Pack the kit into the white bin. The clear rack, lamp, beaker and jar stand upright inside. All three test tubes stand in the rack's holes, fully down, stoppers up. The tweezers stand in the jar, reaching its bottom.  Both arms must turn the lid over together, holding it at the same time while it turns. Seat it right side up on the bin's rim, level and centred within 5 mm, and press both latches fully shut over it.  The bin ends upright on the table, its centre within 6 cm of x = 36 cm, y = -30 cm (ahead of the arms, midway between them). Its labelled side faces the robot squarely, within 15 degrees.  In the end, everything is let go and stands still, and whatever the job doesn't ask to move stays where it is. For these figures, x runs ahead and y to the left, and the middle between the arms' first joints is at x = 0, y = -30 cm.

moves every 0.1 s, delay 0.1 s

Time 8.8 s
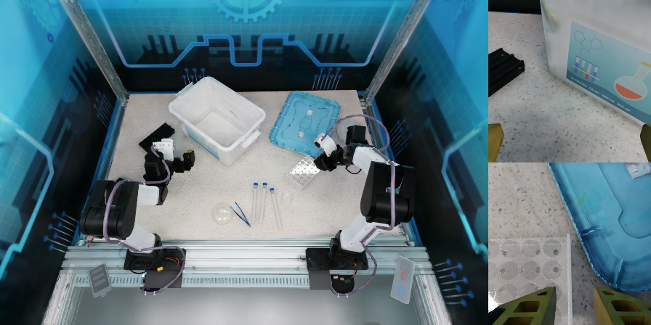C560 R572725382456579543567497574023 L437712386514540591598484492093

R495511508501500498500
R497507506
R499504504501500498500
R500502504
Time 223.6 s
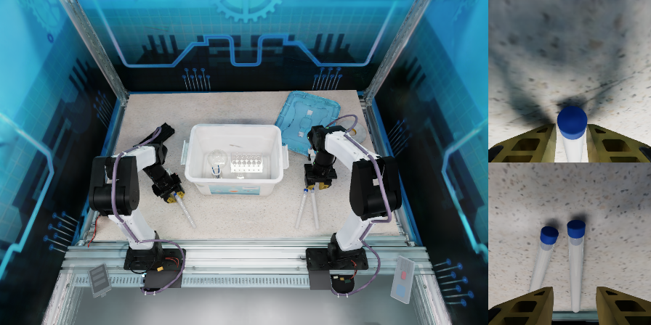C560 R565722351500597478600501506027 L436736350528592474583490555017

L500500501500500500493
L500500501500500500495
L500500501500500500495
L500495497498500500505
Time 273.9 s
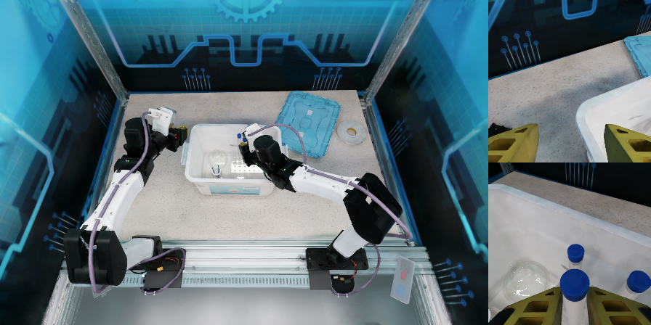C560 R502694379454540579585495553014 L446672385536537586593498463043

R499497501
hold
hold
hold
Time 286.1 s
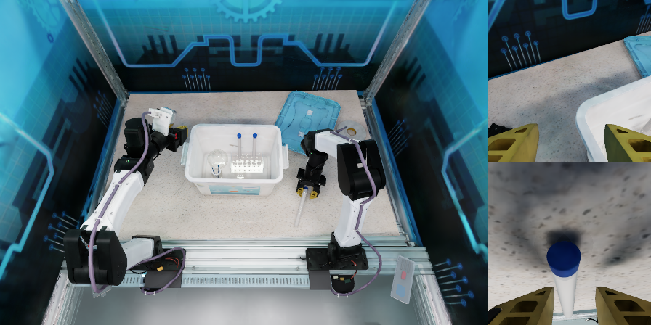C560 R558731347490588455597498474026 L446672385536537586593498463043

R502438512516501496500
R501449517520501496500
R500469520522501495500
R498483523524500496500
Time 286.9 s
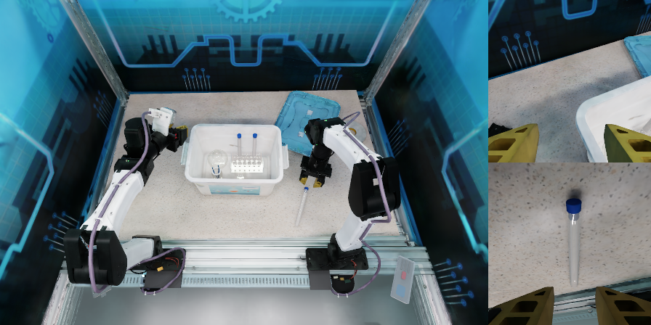C560 R558715350492596474596500472026 L446672385536537586593498463043

R496511514511498500500
R496511514511498500500
R496508515510498500500
R496505513509498500500
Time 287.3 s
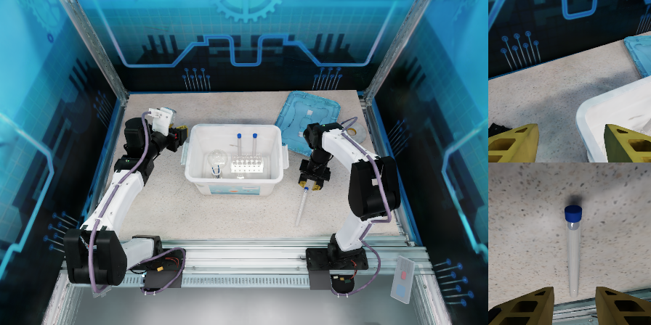C560 R558719350492596475596501472026 L446672385536537586593498463043

R497504510507498499500
R498505506505498499500
R498506504504498499500
R498506504504498499500
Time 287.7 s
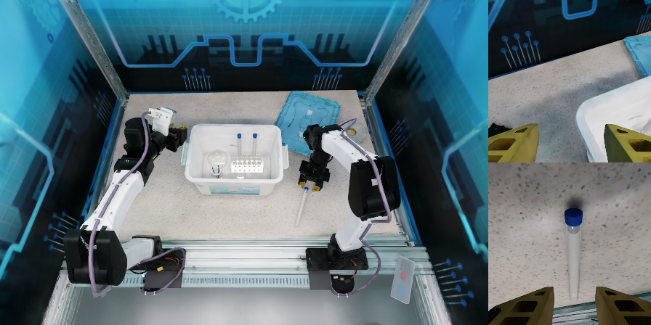C560 R558720349492596475596501472026 L446672385536537586593498463043

R498505506505498499500
R497503508506498499500
R497502510506498499500
R497502510506498499500
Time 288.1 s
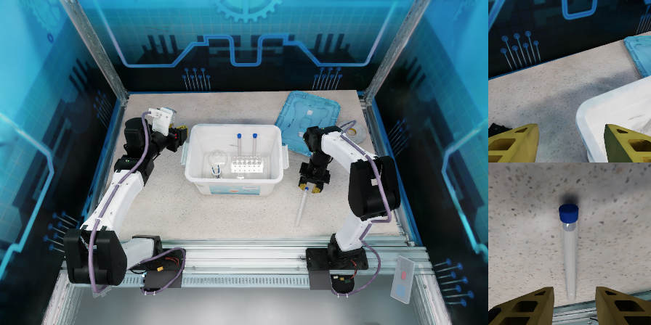C560 R558721348492596474596500472026 L446672385536537586593498463043

R497502510506498499500
R497502510506498499500
R498501509506499499500
R499501507504500499500
R500500504
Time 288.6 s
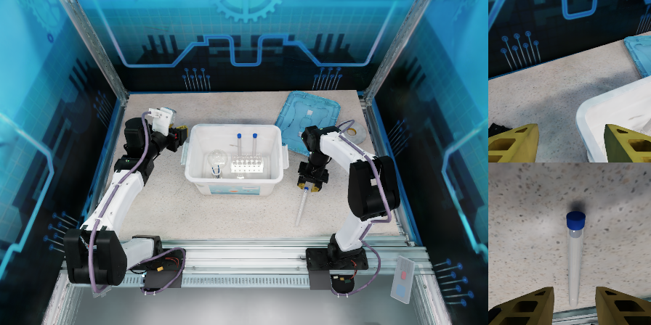C560 R558722350493597477597500474026 L446672385536537586593498463043

R500499502
hold
hold
hold
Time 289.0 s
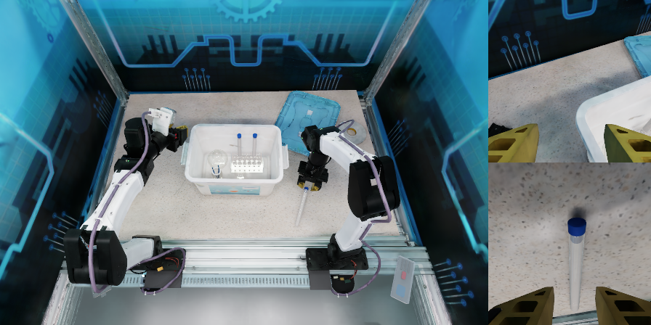C560 R558722350494597478596500474026 L446672385536537586593498463043

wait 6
R498506502498499504500
R496514504496499507500
R498523504492500507500
R499531503489501508500
R500531502488502507500
R500526502490501507500
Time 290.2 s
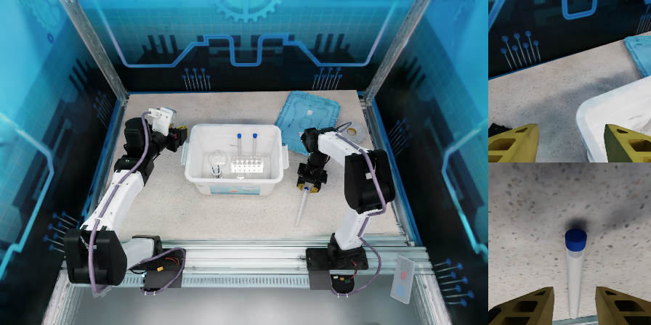C560 R558728351492595471596500473026 L446672385536537586593498463043

R498520503492501506500
R498515503494501505500
R498510505496501505500
R498506506498501504500
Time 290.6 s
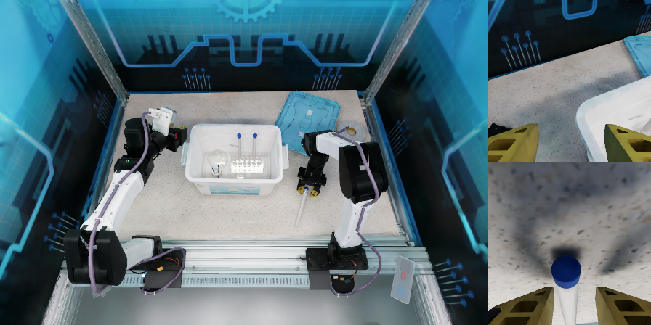C560 R559734350492593463596498473026 L446672385536537586593498463043

R497504507499501504500
R497503506499501504500
R497503506499501504500
R497503506499501504500
R497503506499501504495
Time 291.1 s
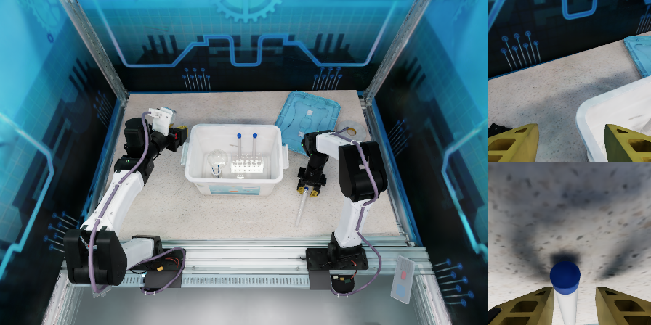C560 R559735350491592463596498472026 L446672385536537586593498463043

R498502504499501504495
R498501502499501503490
R498500501499500502490
R498500500499500501491
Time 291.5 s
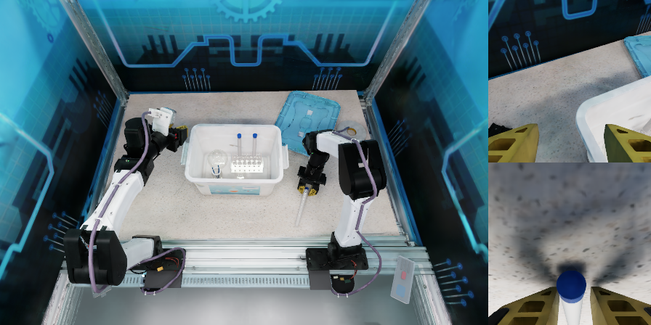C560 R559735351488592462596500471017 L446672385536537586593498463043

R500500499499500500493
R500500498499500500495
R501500498499500500495
R501494494497500500505
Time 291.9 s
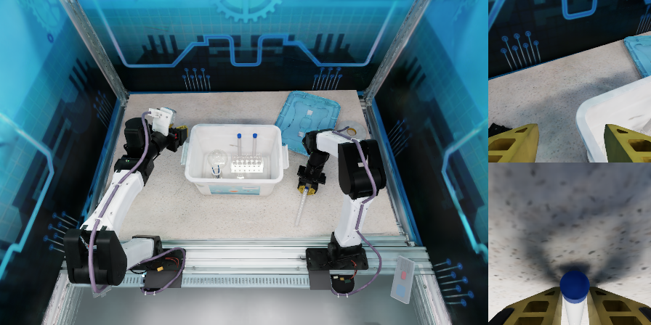C560 R559735352487592462596501471014 L446672385536537586593498463043

R502489491496500499500
R502480490495500499500
R502473490496500499500
R502469493
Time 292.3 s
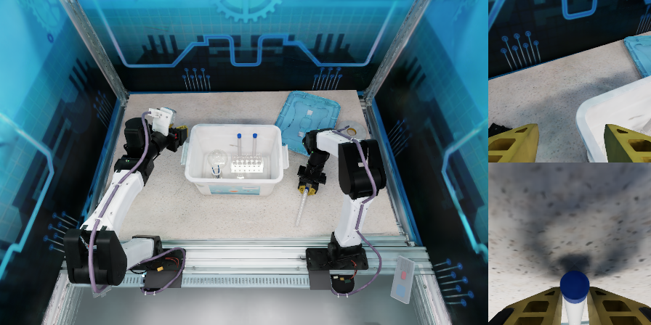C560 R559734351488591460596501472014 L446672385536537586593498463043

R501468495
R501470499502500500500
R500474501504500500500
R501480499503500500500
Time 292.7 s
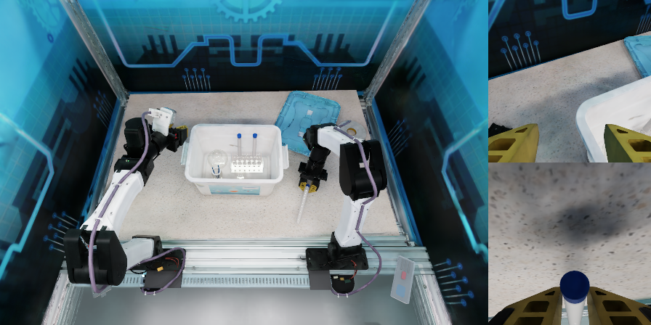C560 R559729352488591460596500472014 L446672385536537586593498463043

R501484498
R501487497
R501487497
R501487497
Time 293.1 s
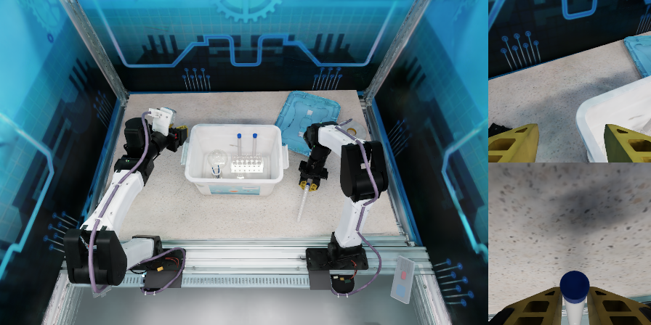C560 R559727352488591460596501472014 L446672385536537586593498463043

R501489498
R501493498
R500497499
hold
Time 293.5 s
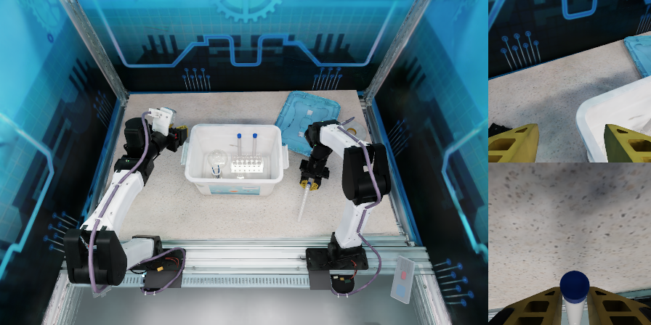C560 R559724351487592462596501472014 L446672385536537586593498463043

hold
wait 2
R500479496502499500500
R501457492503498500500
R499443497511496501500
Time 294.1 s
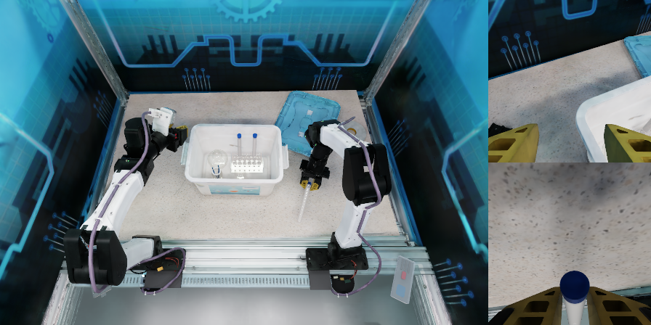C560 R559721351487592462596501472014 L446672385536537586593498463043

R497441502518495502500
R495446503521494502500
R493451504522492501500
R492453507523492500500
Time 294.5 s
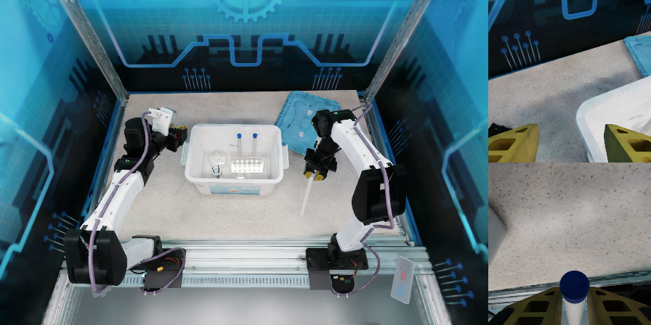C560 R558702352484597482596511475014 L446672385536537586593498463043

R493453510524492500500
R493452512525492500500
R493451514526493499500
R490450517528493499500
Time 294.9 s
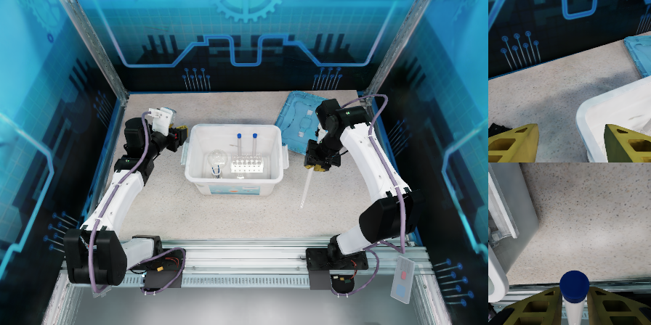C560 R554685352481598504597519485014 L446672385536537586593498463043

R487448520529493499500
R482447524529493499500
R478445529530493500500
R473449535531495501500
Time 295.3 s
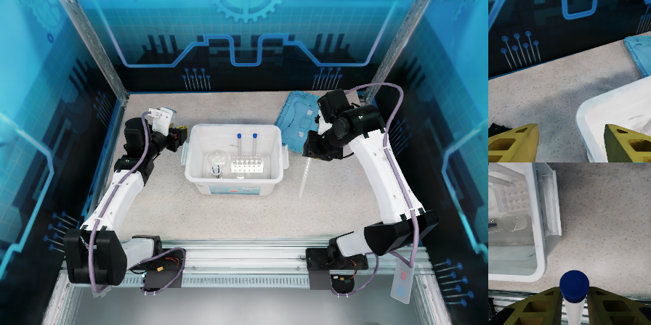C560 R550668353478594527597523499014 L446672385536537586593498463043

R469452540531496502500
R461454548533497504500
R455453554535498506500
R452460556533498506500
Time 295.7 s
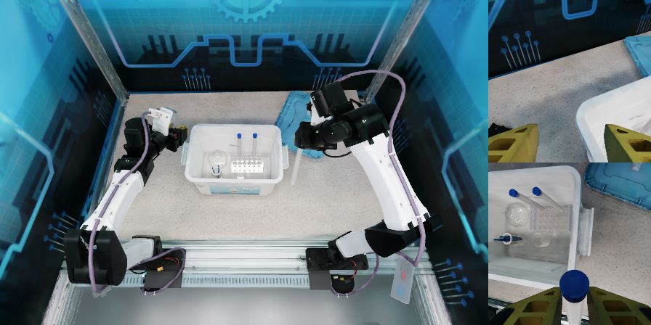C560 R541656357473585546596523514014 L446672385536537586593498463043

R452465557530499506500
R456467554528499507500
R455467552529498507500
R452467549530497507500
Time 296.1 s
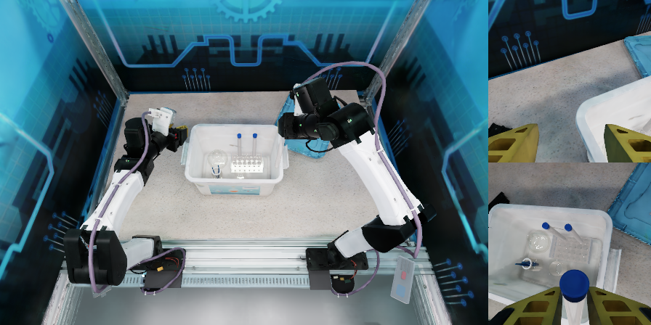C560 R530651366468574559595522524014 L446672385536537586593498463043

R453471545528497506500
R451482544529496504500
R450492544529495502500
R455495539527496501500
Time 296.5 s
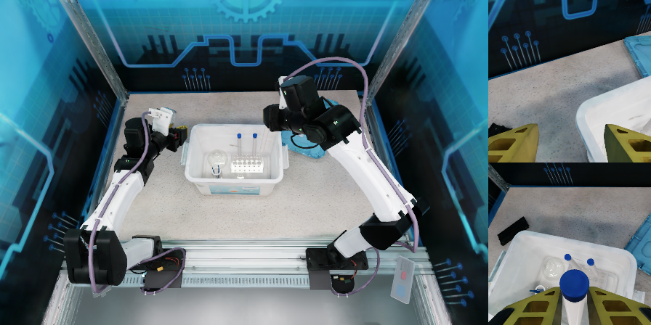C560 R518647372461561569592519534014 L446672385536537586593498463043

R458495535527495502500
R461498531528495503500
R465504527528495503500
R468503523528495504500
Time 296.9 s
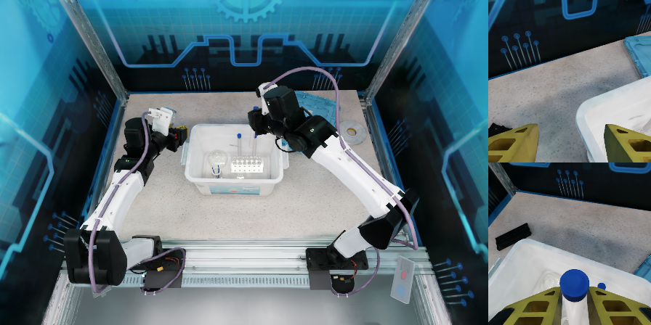C560 R508655377458553574589510544014 L446672385536537586593498463043

R473499519528496506500
R477496517528496508500
R483500512524498508500
R487501510520499508500
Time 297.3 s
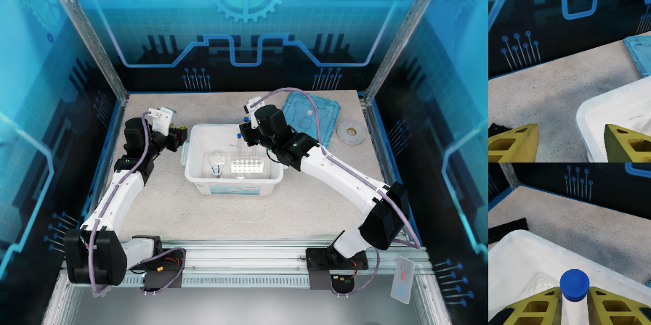C560 R503669379454547576586500552014 L446672385536537586593498463043

R489493508517500508500
R492495507514501507500
R493501506511501506500
R495507505509501505500
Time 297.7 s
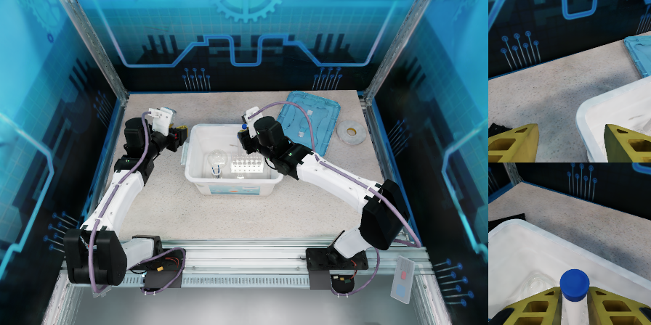C560 R501677379453544576584497554014 L446672385536537586593498463043

R495508505508501505500
R494503506509501505500
R493500508510501506500
R492500508510501506500
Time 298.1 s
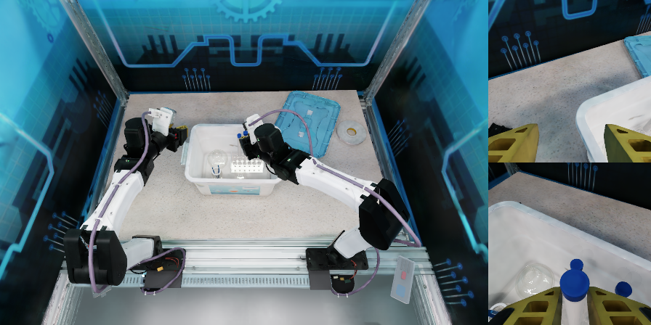C560 R502684378453546576584496554014 L446672385536537586593498463043

R491501508509501506500
R491502509509502506500
R491503509509502505500
R492506508508502505500
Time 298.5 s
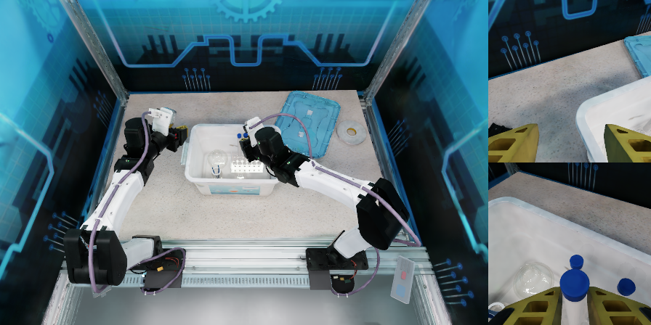C560 R502687378453545576584496554014 L446672385536537586593498463043

R493507508508502505500
R493503508508502505500
R493501509508502505500
R493500508507502504500
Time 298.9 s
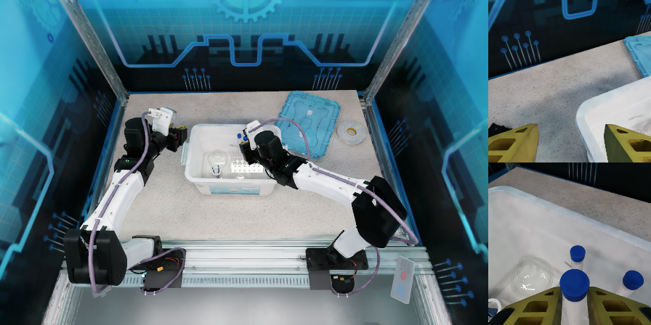C560 R502691378453545576584496554014 L446672385536537586593498463043

R494500508507502504500
R495503507506502503500
R495505506506502503500
R495506506506502503500
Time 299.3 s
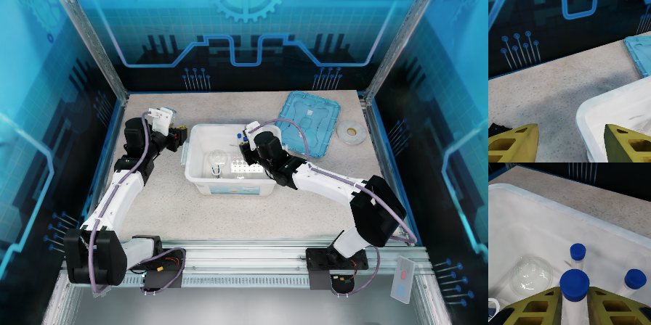C560 R502692378453545576584496554014 L446672385536537586593498463043

R495504506506502503500
R495500507507502503500
R494497507507502504500
R494496508507502504500
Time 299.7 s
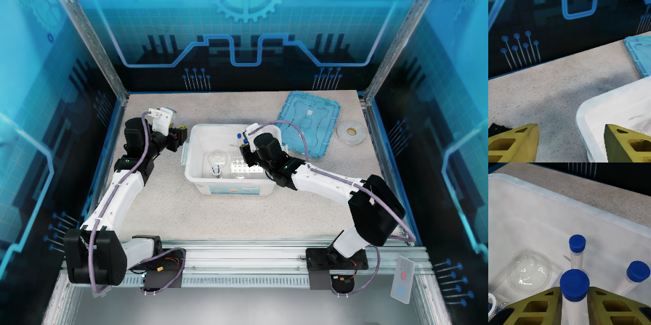C560 R503695378454547575584496554014 L446672385536537586593498463043

R494496508507502504500
R494496508507502504500
R494495507507501504500
R495490506507501505500
R496491505506501504500
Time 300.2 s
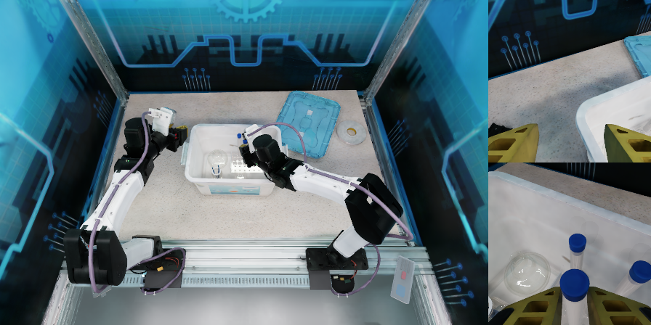C560 R502696378454545576584495554014 L446672385536537586593498463043

R496491505504501504500
R496491504503500503500
R497492502503500503500
R498492502502500502500
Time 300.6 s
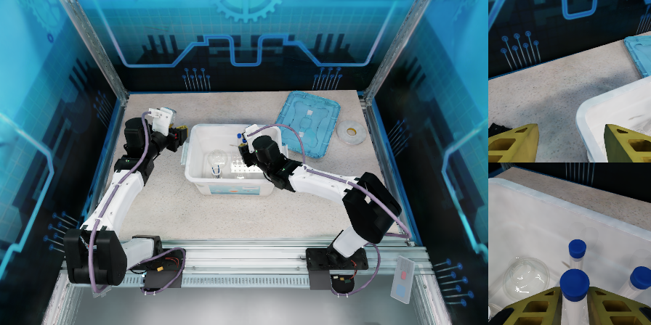C560 R501696379454542578585495553014 L446672385536537586593498463043

R499494501
R500497500
R500497500
R500498500
R500498500
R500498500
R500498500
R500498500
R500498500
R500498500
R500498500
R499499500
R499501500
R499502500
R499504500
R499505500
R499507500
R499509500
R499511500
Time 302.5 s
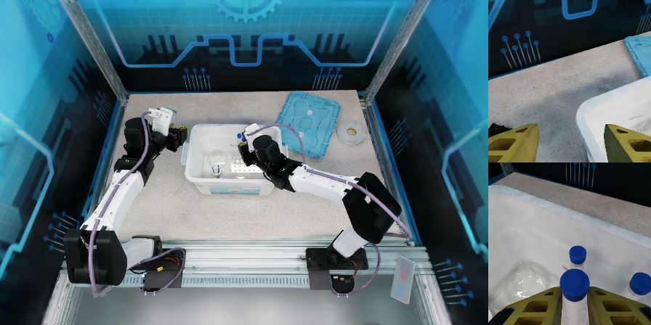C560 R501694380454540579585495553014 L446672385536537586593498463043

R499514500
R500519499
R500523499
R501524498
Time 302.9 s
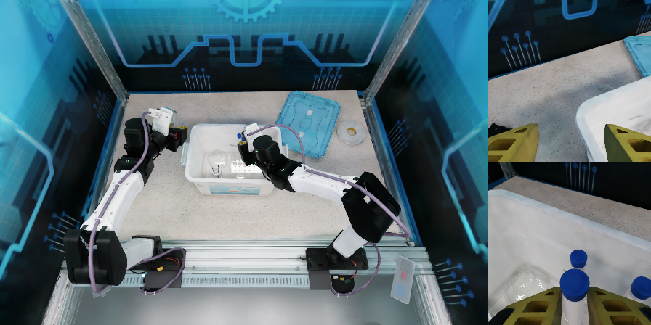C560 R501695380453539579585495553014 L446672385536537586593498463043

R500521498
R500519498
R500522498
R501523498
